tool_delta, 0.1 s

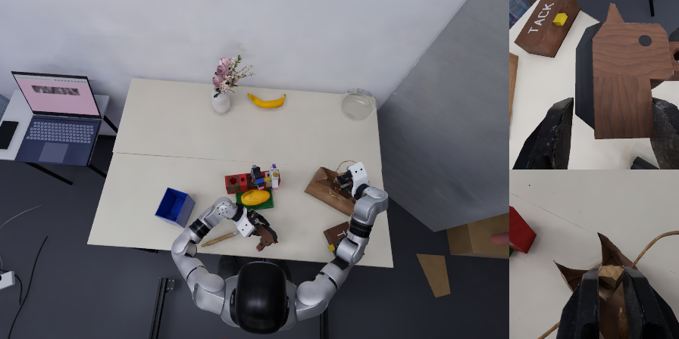R 310 906 319, -36 64 68, 90 5 44, 14. L 41 997 146, 80 48 -36, -58 45 -68, 43. Camera 1124, 1 93 35, 100 -1 0

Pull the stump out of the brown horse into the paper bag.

R505500499500503500486 L494515499495500501457
